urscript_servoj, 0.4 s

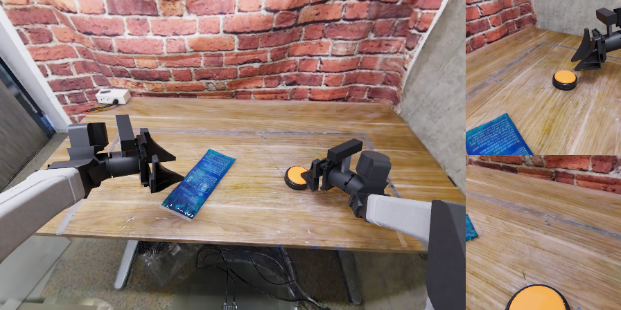R joints -9 109 56 29 -36 -14, 492 -238 76, 83 46 -32, 49 -87 -1, 60. L joints 8 95 66 -8 65 33, 412 157 178, 45 -86 -25, -88 -47 2, 74. Camera 51 -4 616, 69 2 -73, 3 -100 0
servoj([-0.1623, 1.8955, 0.9835, 0.5026, -0.6366, -0.2462]) # right
rq_move(49) # right
servoj([0.1333, 1.6508, 1.1521, -0.1436, 1.1364, 0.5803]) # left
rq_move(0) # left

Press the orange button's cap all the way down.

servoj([-0.1026, 1.9627, 1.0614, 0.4616, -0.5784, -0.2425]) # right
rq_move(255) # right
